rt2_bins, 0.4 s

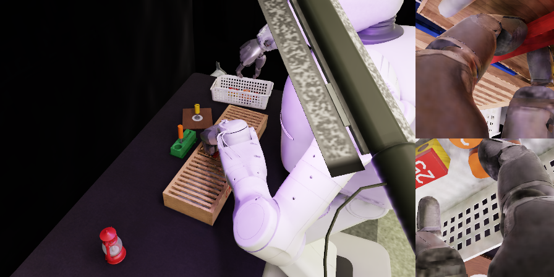R 407 -431 114, 6 -23 -97, -97 -26 1, 43, tips -52 -68 201, -49 -121 201, -26 -77 96, -5 -81 91, 14 -87 80. L 355 14 69, 2 -28 -96, 98 -20 7, 8, tips -38 88 191, -38 103 191, -22 72 103, -2 75 100, 16 82 88. Camera 82 756 804, 30 -69 -66, -91 -40 1

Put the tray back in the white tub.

0 128 128 128 128 128 128 129 128 128 128 128 128 128 128 128 128 128 128 128 128 128 128 128 128 124 128 128 128 255 128 128 128 128 128 128 128 128 128 128 128 128 128 128 128
